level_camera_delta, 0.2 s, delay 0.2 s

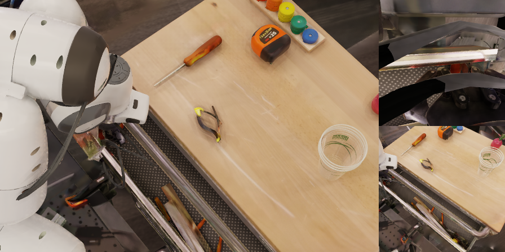R -203 1337 614, -17 98 4, -60 -13 79, 34. Camera 1231, 0 90 43, 100 0 0

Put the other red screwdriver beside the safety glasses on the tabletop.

R496497502499500502467
